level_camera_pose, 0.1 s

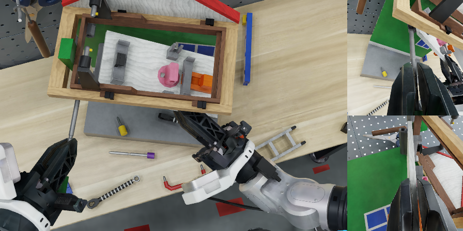R 10 604 173, -76 -29 58, 34 -94 -3, 7. L -128 553 112, 34 43 84, 86 -50 -9, 6. Camera 791, 0 96 26, 100 0 0
R502651293424471558534406497007 L468638278534543584586450491006

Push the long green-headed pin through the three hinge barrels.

R503651293424468557534406492000 L468638278534542584586450491000
